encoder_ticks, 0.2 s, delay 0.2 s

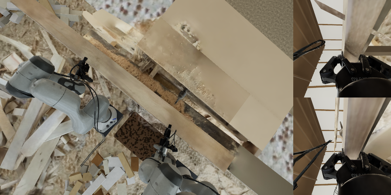R joints 92 43 0 -153 -108 86 106, 248 -66 27, 94 34 -3, -3 -2 -100, 53. L joints 91 44 -1 -136 -110 93 90, 246 840 27, 94 35 -4, -3 -2 -100, 53. Camera 196 127 1094, 11 9 -99, 63 -78 0
3089,2540,2050,308,821,3031,3253,53,3084,2544,2039,500,801,3103,3075,53

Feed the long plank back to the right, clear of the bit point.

3095,2532,2051,288,837,3012,3267,13,3090,2532,2031,477,804,3077,3091,12
